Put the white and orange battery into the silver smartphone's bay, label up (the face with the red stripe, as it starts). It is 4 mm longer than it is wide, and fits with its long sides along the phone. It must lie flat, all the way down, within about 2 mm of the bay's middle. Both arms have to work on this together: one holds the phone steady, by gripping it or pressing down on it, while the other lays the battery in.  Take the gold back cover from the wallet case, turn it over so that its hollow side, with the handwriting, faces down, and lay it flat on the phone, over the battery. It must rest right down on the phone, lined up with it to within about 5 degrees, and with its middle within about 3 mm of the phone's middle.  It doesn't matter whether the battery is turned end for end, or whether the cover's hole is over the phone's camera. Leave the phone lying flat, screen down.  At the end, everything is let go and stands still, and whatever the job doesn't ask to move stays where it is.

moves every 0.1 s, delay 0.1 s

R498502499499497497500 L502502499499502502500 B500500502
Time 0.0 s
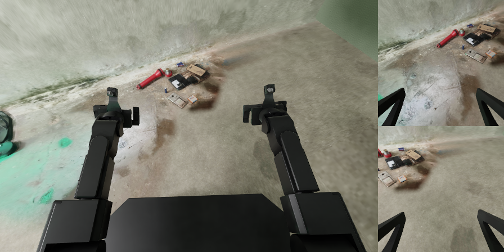C560 R568632353501556583599488507099e583606237 L437631348486554583599515506100e435606230

R497504497497495494500 L502502497498505504500
R494506495496490490500 L504503495497509507485
R495506494496487487500 L503505494496510510485
R497505494495487485500 L505506492495511511482
R494505494495487485500 L508506492494512510490
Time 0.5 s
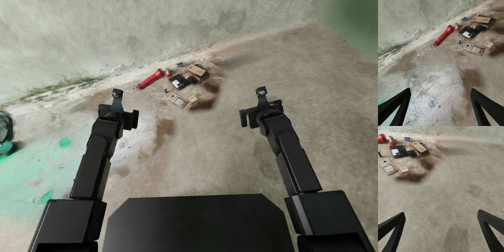C560 R565635352498560580595475521099e587605238 L439633346492558581597524493081e431604231

R492505495495486485500 L507505492495512511484
R493504496495486486500 L505504493496512511490
R495501498496486485494 L507503494496512510484
R495501498497486485494 L507502495496512510490
R493502497496486486495 L507501496497512510484
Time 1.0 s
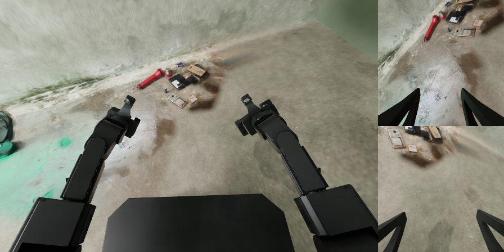C560 R560639348495568573575455548093e596601242 L444639341499567574586538466051e423601232

R494503496496487486500 L506499498497512510490
R494501497497487486500 L506500497496512510484
R494502497496486485500 L506500498497512510490
R494503497496486485500 L507500497497512510484
R495502498496487486500 L507501496497512511490
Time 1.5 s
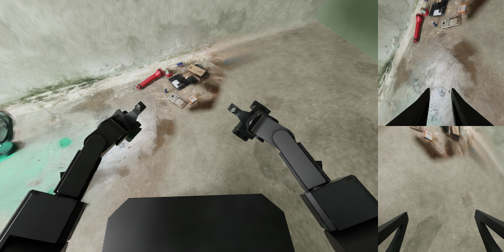C560 R555642344496575566548444567091e601598248 L448641339503574567569547445024e417597235

R495503497496487486495 L507501497497512510485
R495503497496487485495 L507501497496512510491
R495503497496486486500 L506501498497512510488
R495503498496485487500 L506501498498512509493
R497504497496485488500 L506503496498513507500
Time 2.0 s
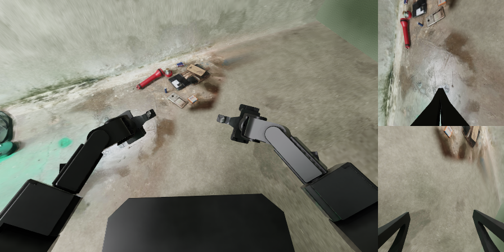C560 R550644341498580559516442580086e603594256 L453643336505580559547551428000e412594241

R497505497496484489500 L506503496498515506500
R498506497496483490500 L504503496499515506500
R498505497496484490500 L503503497499514506500
R500506497496484489500 L503506495498514507500
R499507496496484489500 L504506496499514506500
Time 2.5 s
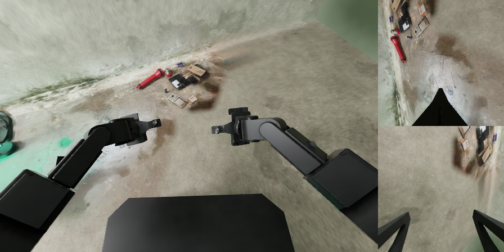C560 R544646338493584553481447583086e605589265 L457646333513584553521550416000e408589246

R500508497496484489500 L504505497499515506500
R500508497496484490500 L503506496498515507500
R501508497495484489500 L503505496498514506500
R502508497495484488500 L504505496499514506500
R501507498496485489500 L503506495499514506500
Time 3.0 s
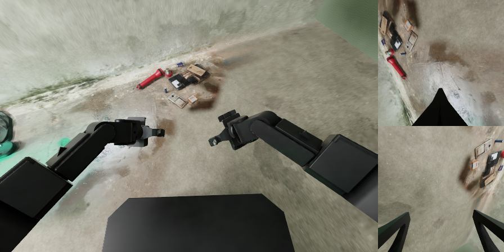C560 R540649334493589545448458575086e604583275 L462648330519587546493548412000e406585254

R499507497496485490500 L504506495498514506500
R498508497496484489500 L503506497498514507500
R496507497496484489500 L504505497498515506500
R496507498496484490500 L503506496499515506500
R491507497496483491500 L502506496499514506500
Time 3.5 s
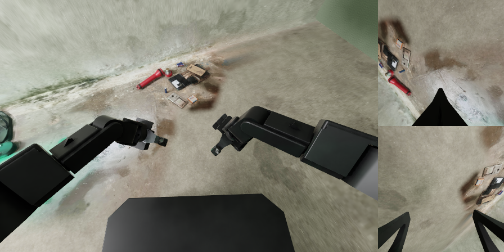C560 R539653331496593536423474558086e601577286 L466651328523590536465542416000e406580262

R491507497496483490500 L503507494498514506500
R491506497496483491500 L504506496499515506500
R491506498496482493500 L505505496500515503500
R492506499497481494500 L505506496501515501500
R494506499498481495500 L503507494501516501500
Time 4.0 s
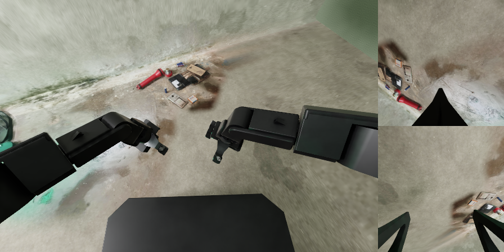C560 R534656327497596528406488531086e593569297 L471654325528592527442539428000e406575270

R493506498497481496500 L501507494501515501500
R493506498497482496500 L502506496501515501500
R493505500498482495500 L502507495501515501500
R493505499497481495500 L502507496502515501500
R492505499497481496500 L503507495501515501500
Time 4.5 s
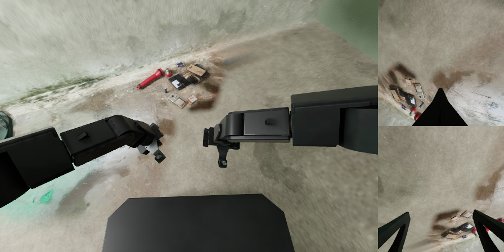C560 R529659323493598518400494498086e585561305 L474657322535591520424540449000e407571275

R494505501498482496500 L503507495501515501500
R494506500498482495500 L505507496502516500500
R494506500498481495500 L507507495501516500500
R492506501498481496500 L507507494501515501500
R493505502498482496500e485499504 L511506496501516500500
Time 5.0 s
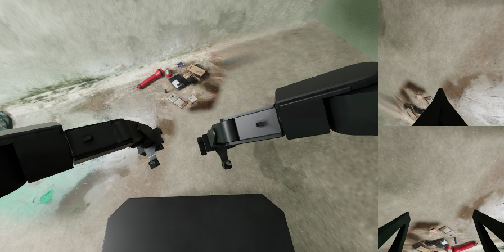C560 R525662319493599508407497464086e576556310 L475660318538592511413540472000e409568280

R494505503498482496500e489503501 L516505495501517499500
R496505501499492498500 L510504498501509500500
R495506500500492498500 L508504498501508500500
R495507496498489498500 L509504497501511499500
R495506499498488497500e496509497 L510504497501511499500
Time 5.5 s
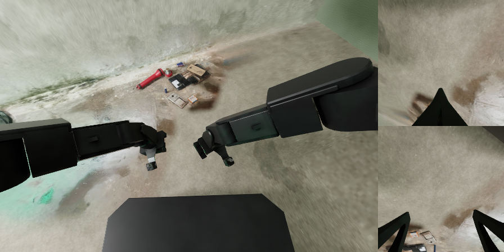C560 R523663318495600504416498445086e572556311 L478662317541591503409541489000e411567283

R495503504499489497500e499510496 L511503498501510499500
R494506500498493499500 L511503497501510500500
R496507499498490498500 L511503498501511500500
R496504501499492498500e499509496 L510501499501508499500
R498501504502497499500e503508495 L507501501501503499500
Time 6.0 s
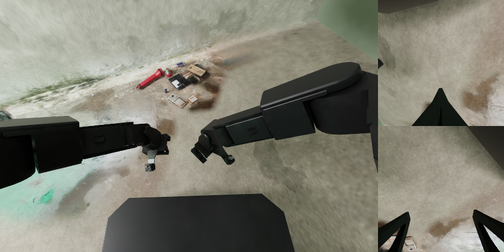C560 R520665317501600500433501426086e569558311 L481664315541591497409542505000e414566286

R498503500500504502500 L504501500
R504503500 L504501500
R504503500 L505500499
R505503500 L505500499
R504503500 L505500499
R504503500 L505500499
R505503500 L505500499
R504503500 L505500499
R504503500 L505500499
R504503500 L505500499
R504503500 L505500500
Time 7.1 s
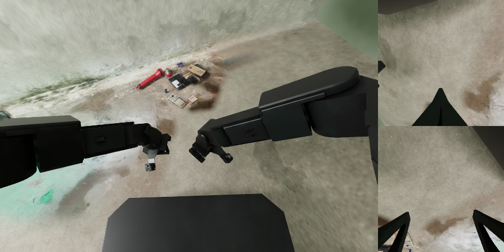C560 R519665317499600500432500427086e569559310 L481664315542591497409542506000e415566286

R504503500 L503500500
R504502501
R503501501
R502500502
hold
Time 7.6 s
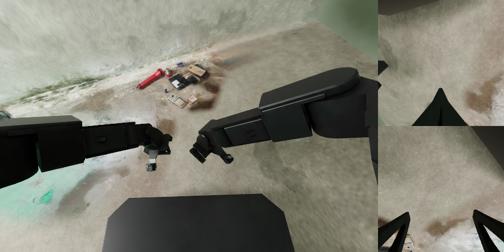C560 R519665317500600500431500428086e570559310 L482664315542591497410542506000e415567287

hold
B505501499
B510502499
B514503499
B518504499
B520504499
B520504499
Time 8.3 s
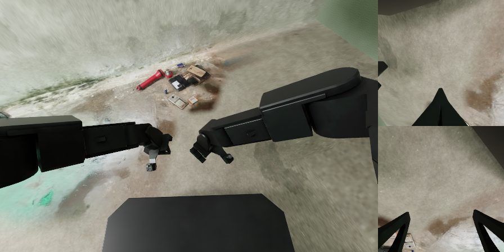C560 R518667316499600500429500430086e568561307 L480666315542591496410542509000e413568288

B520504499
B520504498
B520504498
B520504498
B520504498
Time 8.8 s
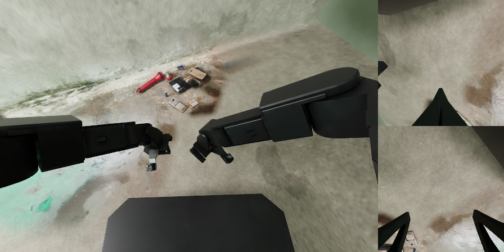C561 R518667316499600500430500429086e568561308 L480666314542591496410542507000e413569286

B520504498
B520505499
B520505499
B520505498
B520504498
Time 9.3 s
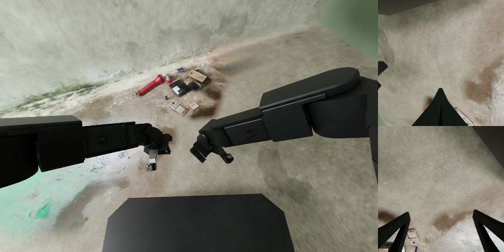C560 R519666314499600500429500430086e569560305 L481665313542591496410542509000e414567286

B520504498
B520504498
B520504498
B520504499
B520504499
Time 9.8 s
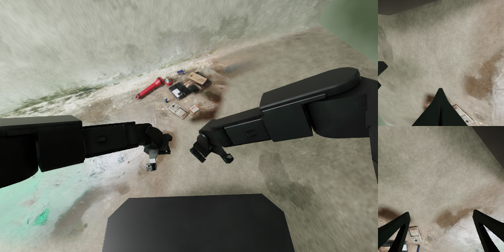C560 R517669314499600500429500430086e567563306 L480668313542591496410542508000e413571286

B519504498
B519504498
B520505498
B520505498
B520505498
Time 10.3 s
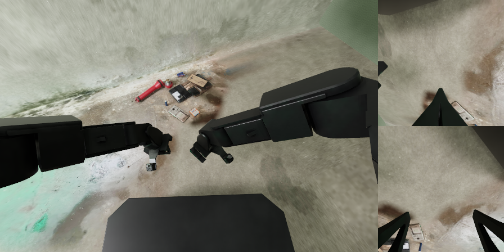C561 R516666313499600500430500429086e566560305 L479665311542591496410542507000e412568283

B520504498
B520504499
B520504499
B520504498
B520504498
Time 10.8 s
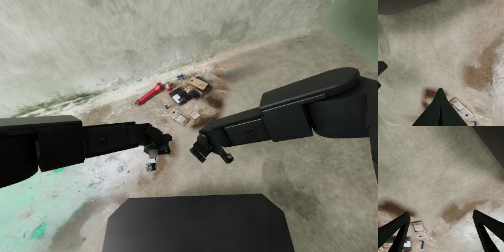C560 R518666313499600500430500429086e568560305 L481665312542591496410542508000e413567284

B520504498
B520504498
B520504498
B520505499
B520505499
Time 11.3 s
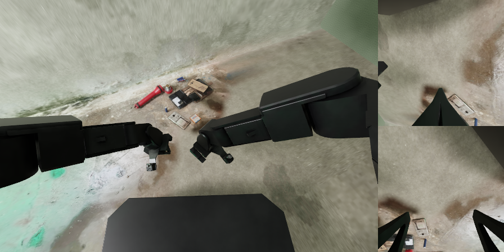C560 R515666313499600500428500430086e565561304 L478665312542591495410542509000e410568286

B520505498
B520504498
B520504498
B520504498
B520504499
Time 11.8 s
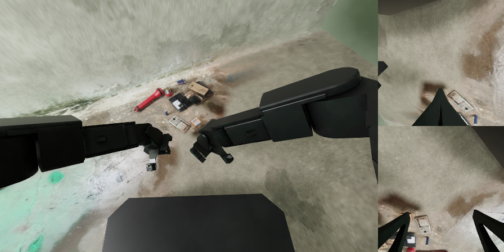C560 R519665315499600500429500429086e569559307 L482664314542591496410542508000e415566287

B520504499
B520504498
B520504498
B519504498
B519505498
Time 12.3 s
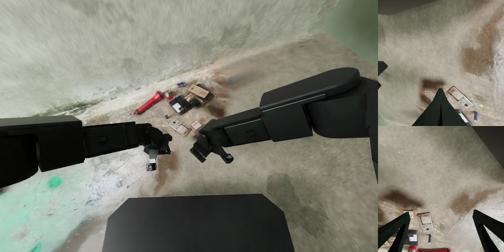C560 R519667315499600500430500429086e570561307 L482666313542591496410542507000e415568285

B519505498
B520505498
B520504499
B520504499
B520504498
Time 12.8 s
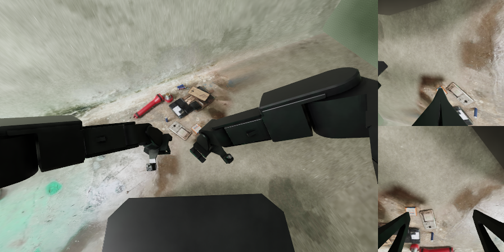C560 R517666313499600500429500430086e567560305 L480665312542591496410542508000e412568285

B520504498
B520504498
B520504498
B520504498
B520505498
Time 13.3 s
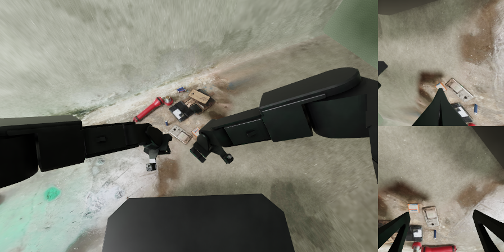C560 R516666312499600500428500431086e566560303 L479665311542591495410542509000e411567285

B520505498
B520505499
B520504499
B520504499
B520504498
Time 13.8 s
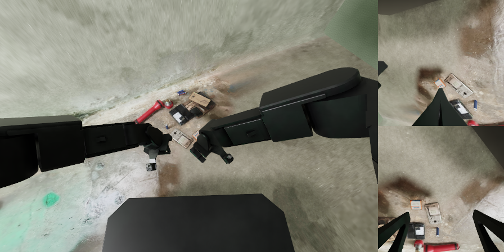C560 R518666314499600500429500429086e568560306 L480665313542591496410542508000e413567286

B520504498
B520504498
B520504498
B520504498
B520505498
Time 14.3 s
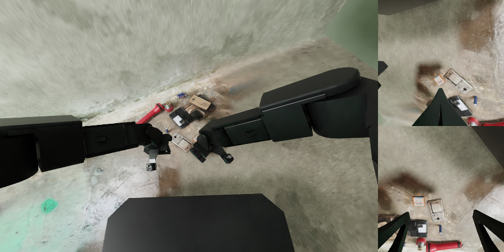C560 R514666315499600500429500430086e564560307 L477665314542591496410542508000e410567287

B520505498
B520505499
B520504499
B520504498
B519504498
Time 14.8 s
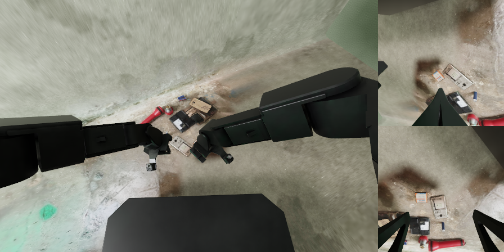C561 R518667313499600500429500430086e568561304 L480666312542591496410542509000e413569285

B519504498
B519504498
B520504498
B520504499
B520505498
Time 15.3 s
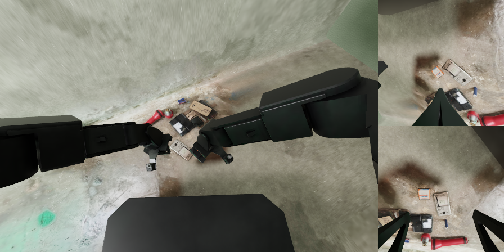C560 R518661317499600500429500430086e568555309 L480660316542591496410542508000e413562289

B520505498
B520505498
B520504498
B520504499
B520504499
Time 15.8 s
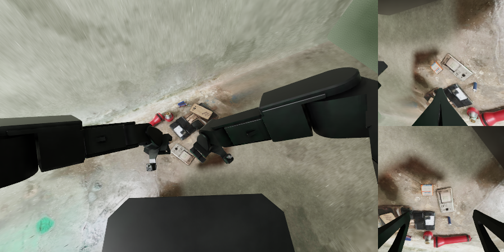C560 R518661315499600500429500430086e568555306 L480660314542591496410542508000e413563287

B520504498
B520504498
B520504498
B520504498
B520505498
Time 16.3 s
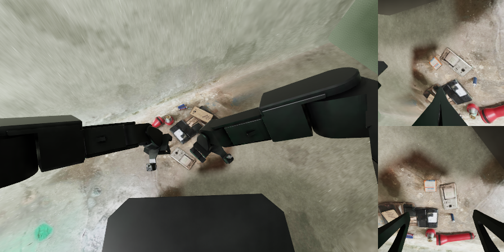C560 R517664316499600500429500429086e567559308 L480663315542591496410542508000e412566287

B520505499
B520505499
B520504498
B520504498
B520504498
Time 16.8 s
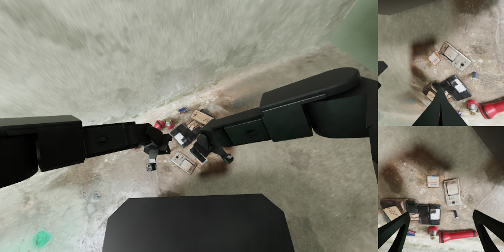C561 R517667313499600500429500429086e567561305 L480666312542591496410542508000e412568285

B519504498
B519504499
B519504499
B520505498
B520505498
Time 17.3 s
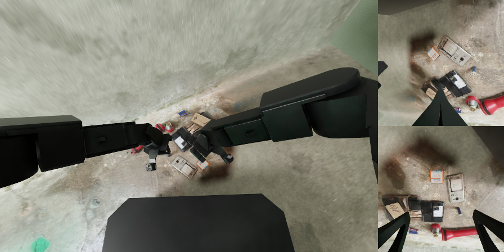C561 R518668313499600500429500429086e568562304 L480667312542591496410542508000e413569284

B515504499
B510503499
B506502499
hold
hold
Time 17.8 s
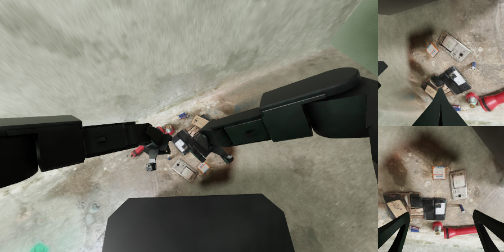C561 R516667311499600500429500430086e566561302 L478666310542591496410542508000e411569282

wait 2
R500508500e499507500 L500507500e500507500
R500515500e499514500 L500514500e500514500
R500520499e500520501 L501520499e500520501
R499519500e501521504 L505520497e499523503
R494523503e500526505 L506524500e498528504
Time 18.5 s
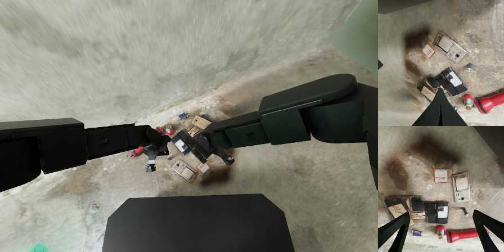C561 R517669311500600500428500431086e566564301 L478667310542591495410542507000e412571281

R497534501e499535503 L501535500e499536502
R498538499e499539503 L499539499e498540502
R499539500e501540504 L504539497e498543503
R496537501e500540506 L507538498e497543505
R494537501e500541508 L506537500e495543507
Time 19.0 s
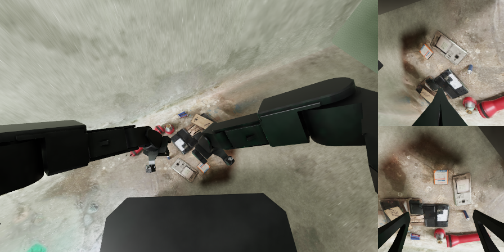C561 R522669311500600499429500429086e570561301 L481667309541591497409542507000e417568278

R492536501e500541510 L504538500e493544508
R492537500e501542512 L504538500e491545509
R493530500e502535514 L504531499e489539511
R494530501e504536516 L505531499e487540512
R493525501e504531517 L505526500e486536513
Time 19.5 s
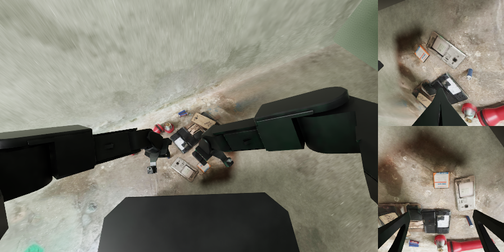C560 R517671315500600499428500430086e564564302 L475670313541591496409541508000e413570283

R493529501e504535517 L505529500e486539513
R492525500e504532517 L506526499e486536513
R493522500e504529517 L505523499e486533513
R492526499e504533518 L506526498e485537513
R493524500e504530517 L505524498e485534513
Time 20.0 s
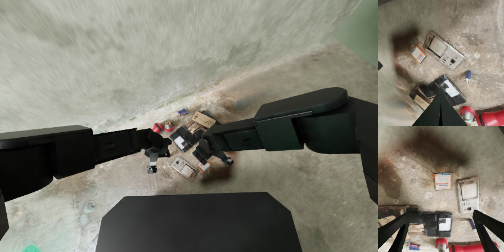C560 R522675317501600500428500431086e568567304 L480673315541591496409541507000e418573284

R493527500e504534517 L504529499e485538513
R493524500e505531517 L504526499e485535513
R492528500e504534518 L504529499e485539513
R492525500e504532518 L504526499e485536513
R492522499e505528518 L504523499e485533513
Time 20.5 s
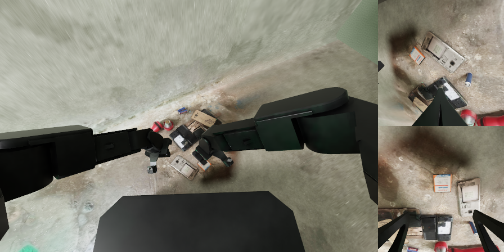C560 R520673317500600499428500431086e566565304 L478671316541591496409541509000e416571286

R492526499e505532518 L505527498e485537513
R492523500e505530517 L505524498e486534513
R493521500e505528517 L503522499e485532513
R493520500e505526517 L503521499e485530513
R494518501e505524517 L504519500e486528513
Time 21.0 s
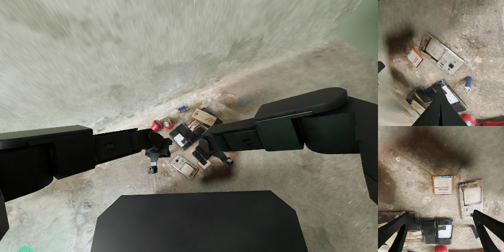C560 R520676314500600500427500432086e567568301 L481674312542591495410542508000e417574283

R495517502e505523517 L501519501e486527513
R495518500e504523515 L499520500e486526511
R496520498e503524514 L497521499e486526510
R497520498e503523513 L495521499e486525509
R498519499e504522512 L496521500e487525508
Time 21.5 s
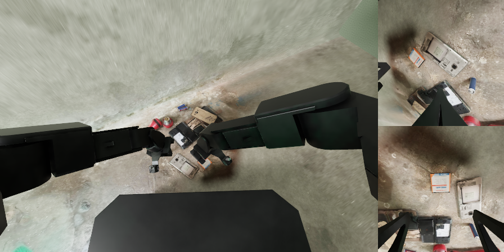C560 R512674316500600500428500431086e561568305 L475673314542591496410542508000e410574285

R499519500e504522511 L497520500e489524508
R500520500e504522510 L497521499e490524507
R502520500e504522509 L497520499e490523506
R502520500e504521508 L496521499e491523505
R502520501e503521507 L496521499e492522505
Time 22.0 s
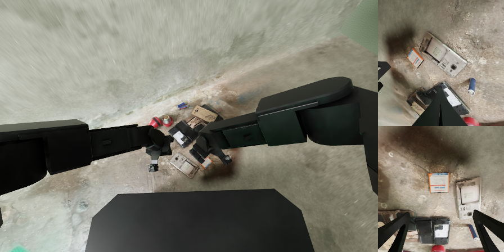C560 R521668313499600500428499430086e570562303 L485667312542591496410542508000e418569283

R502519500e503520506 L496520500e493521504
R502518500e503518505 L496518499e494520503
R502517500e502517504 L497518499e495519502
R502517500e501517503 L497518499e496518502
R502517500e501516502 L497518499e498517501
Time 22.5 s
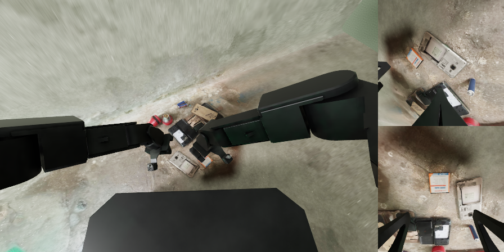C560 R514666317498600499429498430086e564560308 L478665317543590496410543511000e411567289

R504512500e501512503 L496514497e497513502
R499501502e502504507 L504502498e496507505
R497498504e502502508 L506498500e496505506
R496498503e501502508 L507498501e496505507
R496499503e501502508 L506498501e496505507
R496499503e501502508 L506498501e496505507
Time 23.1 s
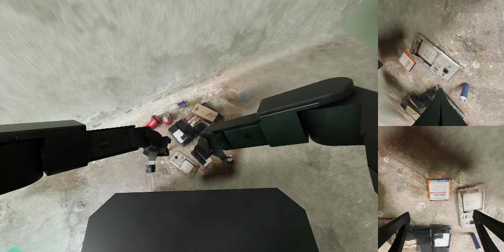C560 R516668317501600499427500432086e564562306 L476667315541591495409541506000e411569288

R495502503501497501500e501505506 L506501502502503499500e497507505
R501509498e501509503 L496510498e497510502
R498503498e501505505 L503505495e496507503
R498500502e501502506 L504501499e496505504
R498500502e501502506 L504501499e496505504
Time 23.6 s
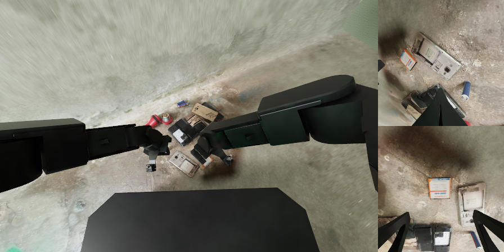C560 R515668316500600499428499431086e564562307 L476666316541591496409541509000e411568288

R498500502e501502506 L504501500e497505504
R498500502e501502506 L504501499e497505504
R498500502e501502506 L504501499e497505504
R499500502e502502506 L505501499e497505504
Re502502506 L504501499e497505504
Re502502506 L504501499e497505504
Re502502506 L504501499e497505504
Re502502506 L504501499e496505504
Re502502506 L504501499e496505504
Re502502506 L504501499e496505505
Re502502506 L504501499e496505505
Re502502506 L504501499e497505505
Re502503506 L504500499e497505505
Re502503506 L504501499e496505505
R499505501 L505505499
R499510502 L505509500
R498518502500500500492 L506517499
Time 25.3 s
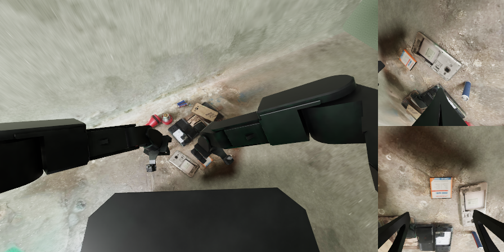C560 R516669318500600500428500431086e564563306 L476668316541591496409541509000e412569288

R495525499499499500492e490523488 L505522500
R495518497e495520489 L503517499
R496516498499503500495 L501515500
R496514502500501501495 L501515500500501500500
R495514504 L502516499
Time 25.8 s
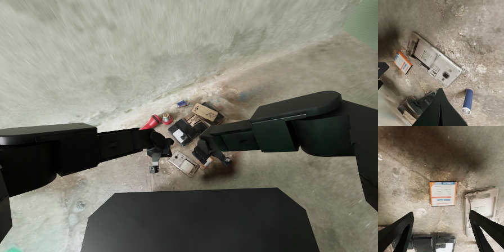C560 R516677319500600500428500430073e561569303 L478675317542591496410542510000e417573288

R496511498 L503512497
R496509498499500500495 L502509498
R494508499499499500495 L502509499
R494509499e495511493 L503510498
R495510497e496512492 L503510497
